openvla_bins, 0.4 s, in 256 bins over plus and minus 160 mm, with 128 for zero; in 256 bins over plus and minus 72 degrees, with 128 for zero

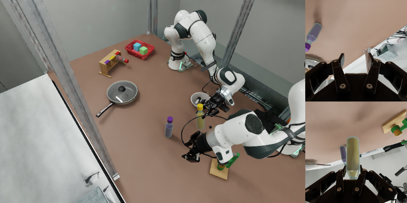R 300 85 1123, -75 66 -3, 47 49 -74, 51. L 152 229 831, -49 45 75, -29 72 -63, 59. Camera 1100, 0 -65 -76

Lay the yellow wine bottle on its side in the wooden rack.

64 80 148 102 177 129 30 128 128 128 128 128 128 166
